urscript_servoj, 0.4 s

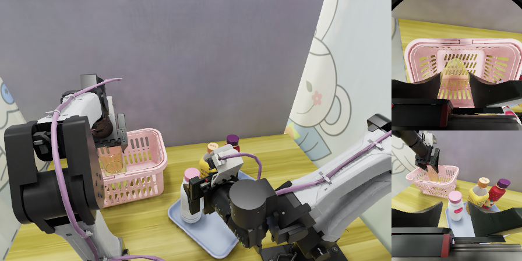R joints 96 58 22 27 75 9, 139 17 197, 93 35 -4, 35 -94 -2, 70. L joints 4 84 69 -43 -1 -1, 344 256 153, 53 5 -84, 10 -100 0, 70. Camera -237 92 635, 79 -14 -60, -18 -98 0
servoj([1.6688, 1.0174, 0.3883, 0.4798, 1.3067, 0.1615]) # right
rq_move(50) # right
servoj([0.0658, 1.4627, 1.2022, -0.7418, -0.0135, -0.0224]) # left
rq_move(50) # left

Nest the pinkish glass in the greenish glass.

servoj([1.5392, 1.0916, 0.3646, 0.6152, 1.1563, 0.1029]) # right
rq_move(54) # right
servoj([0.0707, 1.4648, 1.0895, -0.6318, -0.0099, -0.0207]) # left
rq_move(168) # left
